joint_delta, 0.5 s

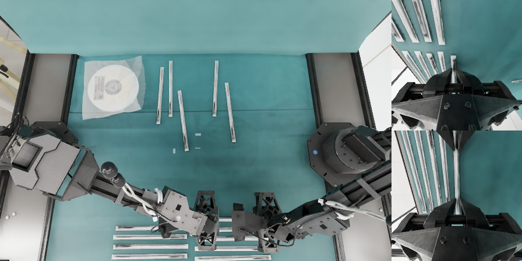R joints 40 11 40 -15 31 53, -195 -188 14, 0 21 -98, 100 0 0, 7. L joints -22 42 -17 6 53 154, -196 -60 14, 0 -21 -98, 100 1 0, 7. Camera -156 -16 796, 29 1 -96, 1 -100 -1

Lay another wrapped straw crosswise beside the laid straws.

R500500498506503496515 L499497506502494497514
